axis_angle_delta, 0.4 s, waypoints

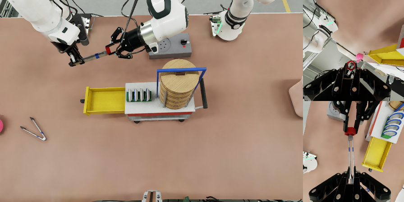R 402 -299 311, -3 5 -100, 93 36 -1, 16. L 354 -171 319, 8 -90 -42, 80 30 -51, 32. Camera 829 27 933, -35 -2 -94, 0 100 -2

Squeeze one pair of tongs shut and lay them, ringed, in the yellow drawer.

right position: -2.3 5.6 0.6; rotation: 0.06 -0.72 -0.69 1.0; gripper: 0.0
left position: 0.1 -0.2 0.1; rotation: -0.05 -0.97 -0.25 0.2; gripper: 0.0
